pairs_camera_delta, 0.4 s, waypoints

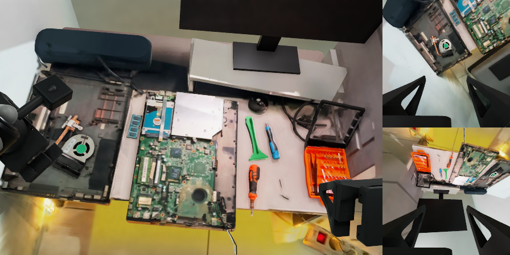R 223 83 450, -14 -14 98, -99 4 -14, 90. L -273 28 571, -7 21 98, 73 68 -10, 89. Camera 783, 7 -44 -89

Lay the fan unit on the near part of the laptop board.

R: grip=-1 | L: position x=+3 y=-9 z=+165 rotation rx=-4.8 ry=+6.5 rz=-2.3
